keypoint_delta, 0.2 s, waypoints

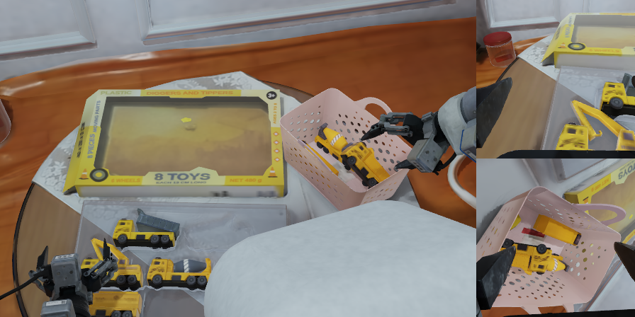R 265 831 664, -54 80 26, -77 -59 25, 91. L -297 917 521, -17 27 95, 99 2 17, 101. Camera 1043, 0 79 62, 100 0 0

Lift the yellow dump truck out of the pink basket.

R495502512519500507508522477
